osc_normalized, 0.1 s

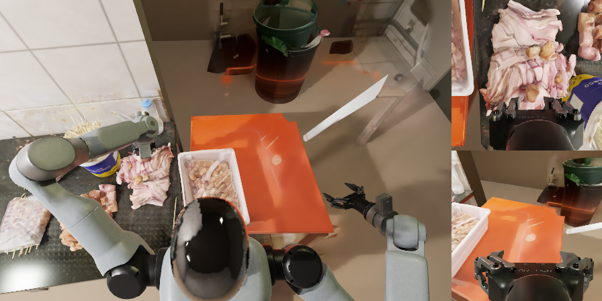R 298 -459 237, 74 33 -59, 38 -92 -3, 102. L 510 325 170, 19 25 -95, -22 95 20, 46. Camera -91 -23 1201, 51 -1 -86, -3 -100 0

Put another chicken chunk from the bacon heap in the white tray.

[0.000, 0.000, 0.000, 0.000, 0.000, 0.000, -1.00, 0.005, 0.009, -0.007, 0.000, -0.003, -0.014, 0.09]
